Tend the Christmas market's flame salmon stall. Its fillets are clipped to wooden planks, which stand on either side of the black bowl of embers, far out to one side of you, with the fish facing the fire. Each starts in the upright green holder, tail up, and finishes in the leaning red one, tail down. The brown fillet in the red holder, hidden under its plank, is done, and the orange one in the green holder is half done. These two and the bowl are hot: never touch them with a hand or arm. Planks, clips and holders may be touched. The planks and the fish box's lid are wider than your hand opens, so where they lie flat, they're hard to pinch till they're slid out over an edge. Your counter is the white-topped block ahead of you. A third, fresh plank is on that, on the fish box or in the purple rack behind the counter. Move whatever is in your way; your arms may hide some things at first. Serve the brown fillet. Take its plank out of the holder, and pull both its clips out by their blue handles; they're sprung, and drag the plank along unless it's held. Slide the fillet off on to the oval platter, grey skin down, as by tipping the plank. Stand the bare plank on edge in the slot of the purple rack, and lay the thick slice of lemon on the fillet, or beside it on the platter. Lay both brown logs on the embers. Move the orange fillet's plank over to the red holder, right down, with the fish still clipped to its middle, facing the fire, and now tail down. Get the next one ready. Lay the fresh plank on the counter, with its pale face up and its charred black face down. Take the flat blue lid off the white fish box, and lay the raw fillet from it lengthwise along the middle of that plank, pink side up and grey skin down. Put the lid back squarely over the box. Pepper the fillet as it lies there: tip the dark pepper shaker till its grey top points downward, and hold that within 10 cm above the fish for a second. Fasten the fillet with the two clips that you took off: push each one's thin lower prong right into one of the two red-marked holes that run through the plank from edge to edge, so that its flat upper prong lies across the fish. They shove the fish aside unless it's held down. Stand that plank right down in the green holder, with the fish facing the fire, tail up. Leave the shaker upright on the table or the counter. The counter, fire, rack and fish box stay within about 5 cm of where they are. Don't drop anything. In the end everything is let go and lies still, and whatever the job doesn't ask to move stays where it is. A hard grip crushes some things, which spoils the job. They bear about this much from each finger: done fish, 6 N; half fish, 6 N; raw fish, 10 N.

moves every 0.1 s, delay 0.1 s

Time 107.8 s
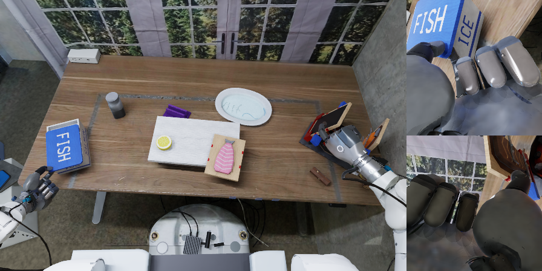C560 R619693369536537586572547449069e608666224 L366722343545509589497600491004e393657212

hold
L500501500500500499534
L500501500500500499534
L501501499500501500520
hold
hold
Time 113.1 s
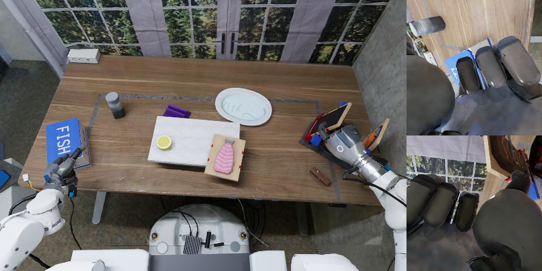C560 R619693369536537586572547449069e608666224 L399703350554545571432573505078e389650211

L512498530504505509500e496515528
L510502534504506510500e497517530
L511503536504506509500
L509505537504506509500
L507507537505506510500
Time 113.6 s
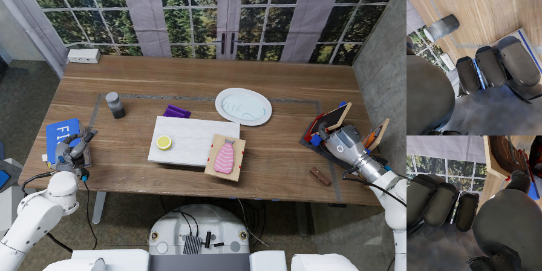C560 R619693369536537586572547449069e608666224 L403702366552550569421559518078e386656226

L506509536504506511500e502514532
L505513535504506510500e505517530
L504514536504505510500
L503514533504505510500
L503514533504506510500
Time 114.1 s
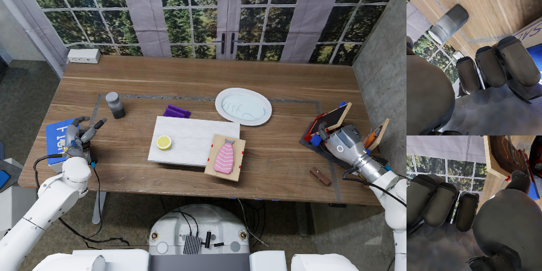C560 R619693369536537586572547449069e608666224 L405706384549554569413540530078e386661241

L502517534504506511500
L501516529504505510500e510514524
L501516529504505509500
L500518528503505509500
L500517525503504509500
